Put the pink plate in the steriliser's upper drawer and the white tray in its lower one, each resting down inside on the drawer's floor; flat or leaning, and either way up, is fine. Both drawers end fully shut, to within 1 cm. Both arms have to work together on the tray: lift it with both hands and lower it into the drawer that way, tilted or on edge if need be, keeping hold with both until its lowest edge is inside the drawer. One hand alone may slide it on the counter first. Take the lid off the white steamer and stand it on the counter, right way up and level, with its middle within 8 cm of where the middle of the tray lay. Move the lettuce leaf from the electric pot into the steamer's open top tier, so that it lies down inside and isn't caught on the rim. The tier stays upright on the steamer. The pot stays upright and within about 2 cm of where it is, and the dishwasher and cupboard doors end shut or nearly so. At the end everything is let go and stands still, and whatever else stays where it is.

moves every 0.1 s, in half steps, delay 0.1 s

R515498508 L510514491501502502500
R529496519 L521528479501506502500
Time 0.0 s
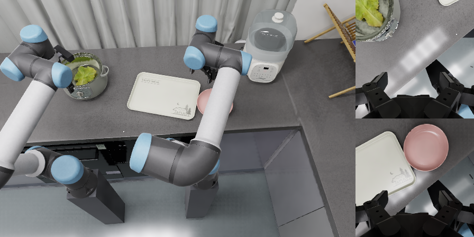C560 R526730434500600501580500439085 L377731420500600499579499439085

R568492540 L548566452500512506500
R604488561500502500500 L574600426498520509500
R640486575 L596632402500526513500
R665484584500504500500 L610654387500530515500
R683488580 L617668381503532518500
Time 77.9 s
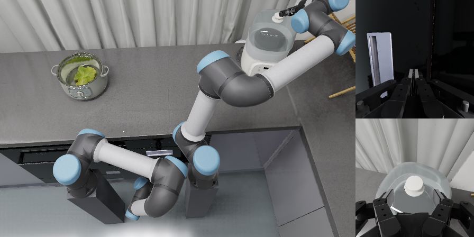C560 R626698503479570568596500530066 L470911399494550586496413550001

L493500519
L495500512
L494500508
L495500506
L495500504
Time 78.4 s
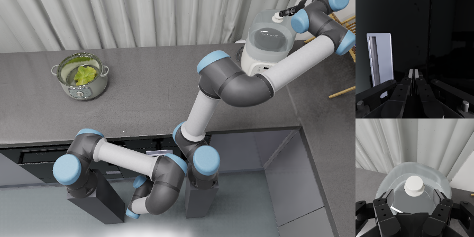C560 R626697503479570568596500530066 L469911401494550586496413550001

L495500504
L495500504
L495500504
L495500504
L495500504
R500506506 L496500507
R498514513 L497500509
R492532530 L497500511
R489550545 L497500511
R485564555 L498500509
R500500500 L500500500
R500500500
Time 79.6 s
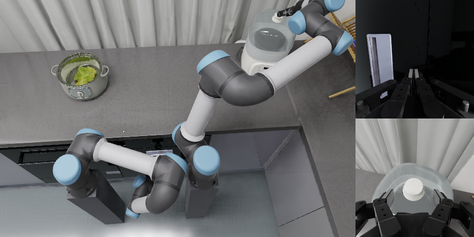C560 R625701507479570568596500530066 L469911402494550586496413550001

R503490489 L499496490
R502492493 L500498492
R501494496 L500498492
R499496498 L502498493
R499496498 L505498494
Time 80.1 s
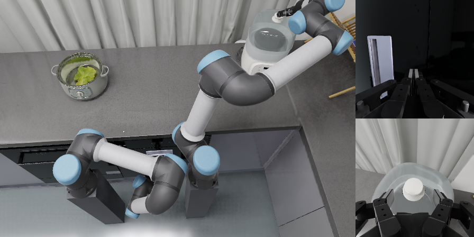C560 R625701507479570568596500530066 L468911402494550587496413549001

L505496494
L505496494
R497504505 L503496482
R497512509 L503494470
R491530526 L495490437499500498514
R486548538 L487484408
R486556544 L470480380499500498517
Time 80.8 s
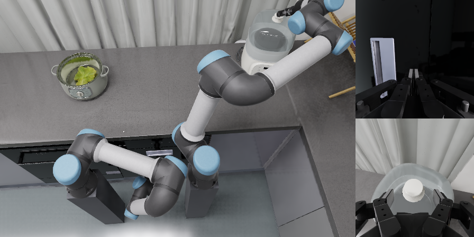C560 R625702508479570568596500530066 L467910397494549587497413549001

R486558544 L454476361499500498517
R488548535 L438474351499500498520
R490540528 L425472349499500498516
R493528519500500500460 L427472361500500500522
R495522512498500501460 L428474373500500500522
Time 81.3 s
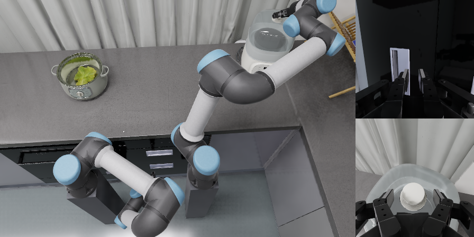C560 R623708514479570568596500529066 L458907377494550587496413550028

R498516507498500501460 L445480400500500500514
R499512502 L458484423499500498511
R499504502498500501460 L476488449499500498505
R499494502500500500460 L488492466
R499472502500500500463 L496494478
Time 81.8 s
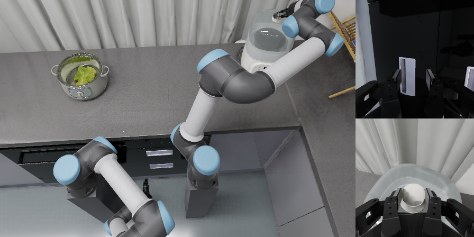C560 R623709514479570568596499529040 L451905366494549587496413549042

R499452502500500500463 L500496485
R498442501500500500463 L503496489
R498438501 L503498491
R498448501 L504498493
R499460502 L505498494
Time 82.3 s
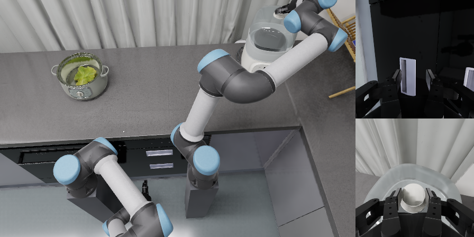C560 R623702514480570568596499529040 L450905364494549587496413549042

R499474502 L505498494
R499486502 L505498494
R499494502 L503498495
L503498495
L503498495
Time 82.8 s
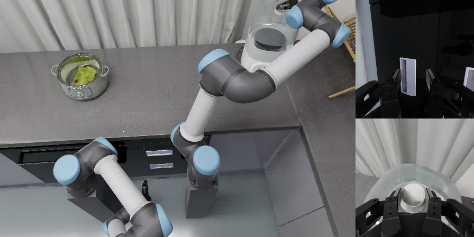C560 R623698514480570568596499529040 L450905364494549587496413549042

L503498495
L505498496
L503500497
L503500497
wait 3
R488500493
R476502489
R438504475
R403504462500498500490
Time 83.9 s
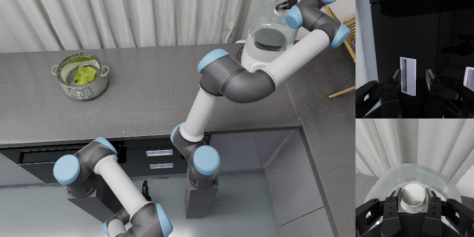C560 R621699514479570568596500529040 L450905364494550587496413549042

R360504446
R327506433500494500490
R306508425
R294510420500494500490
R289512417
